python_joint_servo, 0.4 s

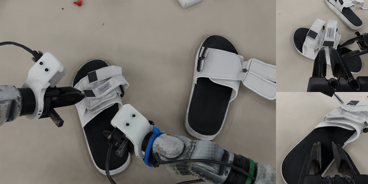R joints -50 -30 51 -8 58 36 -12, 315 64 34, 53 69 -50, 79 -61 -1, 24. L joints -86 67 -88 23 -83 20 -45, 368 122 97, 35 -71 -62, -80 -56 19, 7. Camera 83 28 661, 45 -4 -89, -8 -100 0
right.servo_j([-0.876, -0.522, 0.889, -0.133, 1.006, 0.636, -0.203])
right.gripper.move(0.024)
left.servo_j([-1.495, 1.176, -1.541, 0.401, -1.457, 0.355, -0.779])
left.gripper.move(0.007)

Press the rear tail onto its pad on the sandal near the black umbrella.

right.servo_j([-0.824, -0.525, 0.953, -0.083, 0.938, 0.565, -0.158])
right.gripper.move(0.023)
left.servo_j([-1.493, 1.156, -1.538, 0.399, -1.471, 0.360, -0.753])
